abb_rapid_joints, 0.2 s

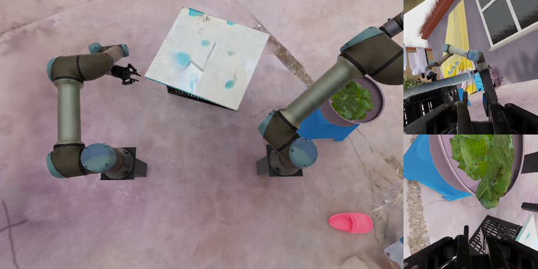R joints 38 -35 49 -68 -81 -84, 543 -814 441, -24 56 -80, -42 68 60, 22. L joints 96 -4 48 -21 -147 36, 534 376 282, -42 -88 22, -89 36 -27, 29. Camera -140 -5 1465, 25 0 -97, -2 -100 0
T_ROB_R: MoveAbsJ [38.4,-35.2,48.6,-67.9,-81.1,-84.2], vmax, fine, tool0;
T_ROB_R: g_MoveTo 22.4;
T_ROB_L: MoveAbsJ [96.3,-3.6,47.9,-21.5,-146.6,36.4], vmax, fine, tool0;
T_ROB_L: g_MoveTo 28.7;

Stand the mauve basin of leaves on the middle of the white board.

T_ROB_R: MoveAbsJ [37.7,-36.1,49.6,-69.5,-82.3,-85.4], vmax, fine, tool0;
T_ROB_R: g_MoveTo 22.2;
T_ROB_L: g_MoveTo 29.0;
